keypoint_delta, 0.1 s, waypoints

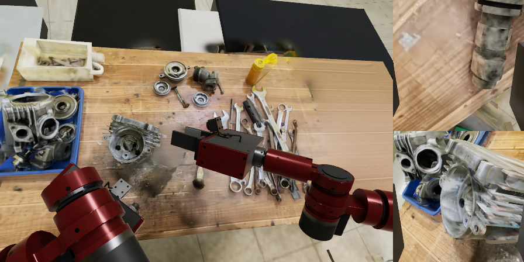R 52 454 214, -85 37 38, 53 66 54, 44. L -87 553 83, -1 100 8, 82 5 -57, 45. Camera 646, 15 88 45, 99 -17 0

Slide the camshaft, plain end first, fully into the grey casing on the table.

R499500500498496497503502502 L539501496489501509504496512
